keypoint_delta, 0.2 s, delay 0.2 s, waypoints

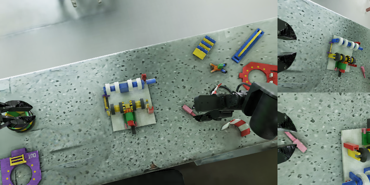R 221 956 238, -38 92 7, -7 -11 99, 26. L -352 806 196, 52 82 23, 41 0 -91, 26. Camera 1018, 0 95 31, 100 0 0

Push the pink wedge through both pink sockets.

R494501512519504482489499484 L501501499501499497497499505
